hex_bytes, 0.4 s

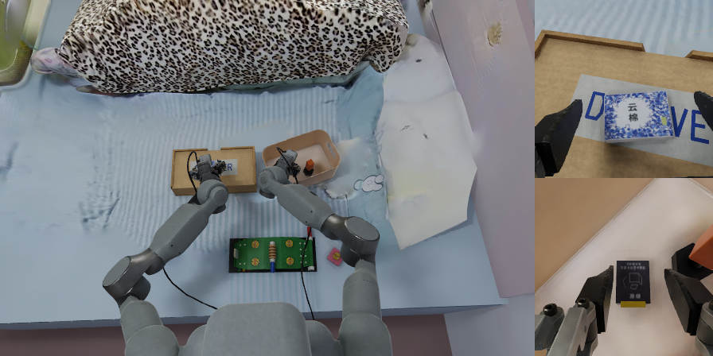R 92 1353 659, 29 79 54, 88 -1 -47, 45. L -249 1288 628, -22 71 67, 95 0 31, 86. Camera 1418, -1 91 40, 100 1 0

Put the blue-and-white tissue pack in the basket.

97380E6238017FC7FF8BA73B7F58B47E081E830252
